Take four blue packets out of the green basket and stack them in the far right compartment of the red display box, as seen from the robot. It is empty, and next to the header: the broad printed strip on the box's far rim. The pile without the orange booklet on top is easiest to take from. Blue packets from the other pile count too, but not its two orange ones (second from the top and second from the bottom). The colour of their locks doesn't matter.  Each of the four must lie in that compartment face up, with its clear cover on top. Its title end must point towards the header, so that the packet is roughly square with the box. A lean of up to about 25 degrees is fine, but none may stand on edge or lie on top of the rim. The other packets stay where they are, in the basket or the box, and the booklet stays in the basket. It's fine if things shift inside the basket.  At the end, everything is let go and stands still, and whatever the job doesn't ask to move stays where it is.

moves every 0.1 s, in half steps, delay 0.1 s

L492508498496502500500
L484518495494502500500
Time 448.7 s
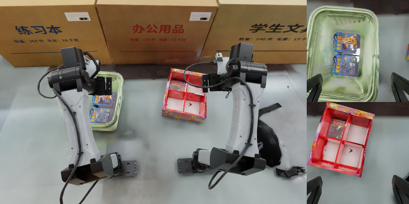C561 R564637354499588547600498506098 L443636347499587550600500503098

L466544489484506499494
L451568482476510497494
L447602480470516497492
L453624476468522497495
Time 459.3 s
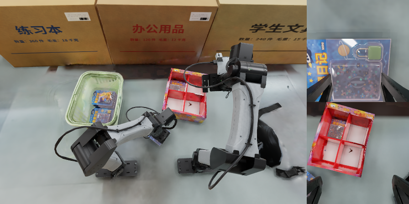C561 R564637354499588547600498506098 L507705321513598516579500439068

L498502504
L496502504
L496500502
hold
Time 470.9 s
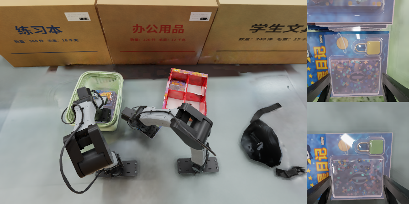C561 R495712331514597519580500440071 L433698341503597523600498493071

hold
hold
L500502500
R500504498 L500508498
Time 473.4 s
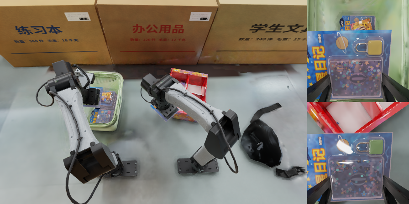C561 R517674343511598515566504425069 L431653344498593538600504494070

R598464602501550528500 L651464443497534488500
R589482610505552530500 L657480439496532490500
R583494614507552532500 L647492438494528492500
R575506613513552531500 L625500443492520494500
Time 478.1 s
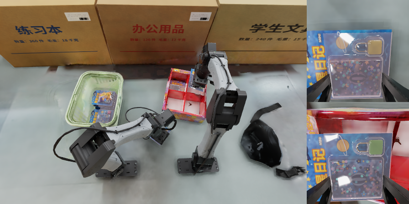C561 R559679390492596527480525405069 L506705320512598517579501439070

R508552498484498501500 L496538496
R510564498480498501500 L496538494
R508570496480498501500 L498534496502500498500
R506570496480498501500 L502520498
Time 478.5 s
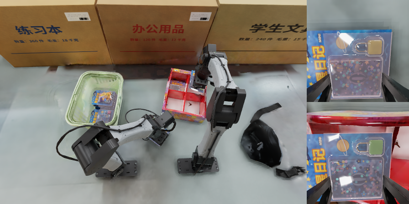C561 R561683390492597523480521404069 L506709320511598517579502439070

R506570496480498501500 L502514498
R504572496474496501500 L502510496
R502576494470496501500 L500510494
R502572498470496501500 L498510494
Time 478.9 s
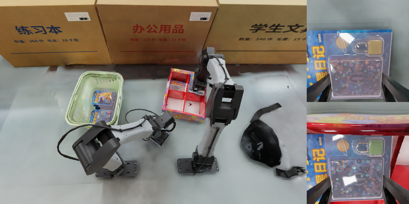C561 R562690390491598516479514403069 L506710320512598518579501439070

R502566494470498501500 L496510494
R502562494470498501500 L496508494
R502564492470498501500 L498506496
R502560494474498501500
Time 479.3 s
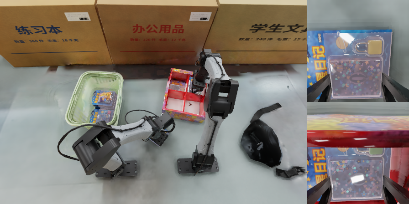C561 R562698392490599506479504402069 L506711320512598518579501439070

R502556494476498501500
R502542494482498499500
R502530492486498499500
R502526490488498499500
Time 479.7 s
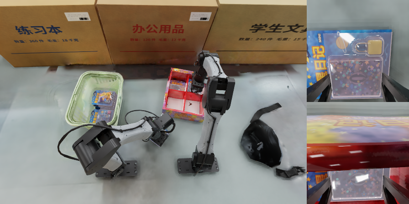C561 R562702392489599500480497402069 L506711320512598518579501439070

R502524490490498500500
R502524490490498500500
R502524490490498500500
R502522492490498500500
R502516490492498500500
R502508492
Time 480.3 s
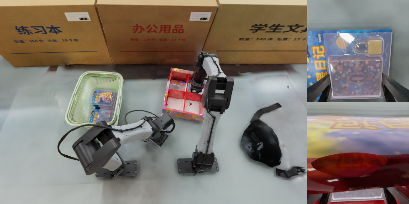C561 R562705392489599497480495402069 L506711320512598518579501439070

R502500494
R500498496
hold
hold
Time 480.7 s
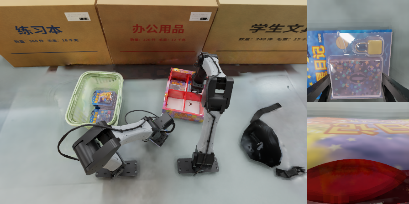C561 R562706391489599495481493402069 L506711320512598518579501439070

hold
hold
R500500500500500500514 L500498500500500500514
R500500500500500500506 L500498500500500500512
L500498500500500500508
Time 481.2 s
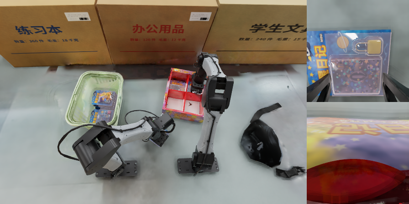C561 R562706391490599495481493402076 L506711320512598518579501439077

hold
hold
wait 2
R500486502502502500500 L500484500
R500474506506502498500 L500472500
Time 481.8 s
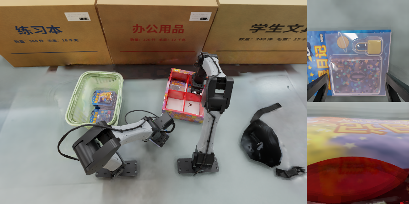C561 R562706391490599495481493402076 L506711320512598518579501439081

R502444510514500499500 L502430502502500498500
R501416514522500499500 L506394504504500494500
R501382516530500497500 L506354504506500492500
R501360516534500498500 L498336498504500494500
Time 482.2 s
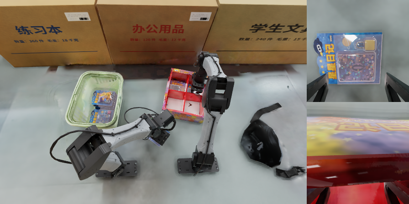C561 R562702391490599497481495402076 L507700320515597520579500439081

R492364502532496497500 L488332491502500498507
R483380485528490497500 L483334485500500502507
R456418444516476493500 L465344484498496504507
R434450413505462488500 L452352488498494504500
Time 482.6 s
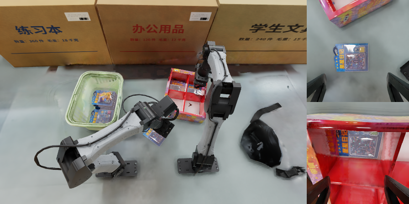C561 R562683391492599512482510402076 L509671322523594526579498439087

R407474386499448484504 L416386500496486506500
R399480379501440482500 L383416513496478506500
R402482374503438480505 L363460518494476508500
R405478378507438480500 L363482516494478506500
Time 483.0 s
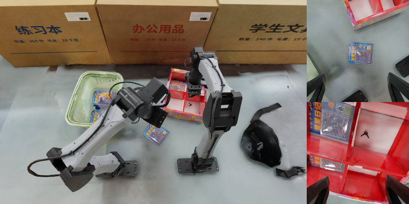C561 R547679371496600506509506401079 L496651326520593532586499450089

R405478382509440478505 L377494517494484504500
R407484378507442478500 L389500521496488502500
R413488376507444478500 L397504525496490500500
R419490376507448478500 L399504530498492498500
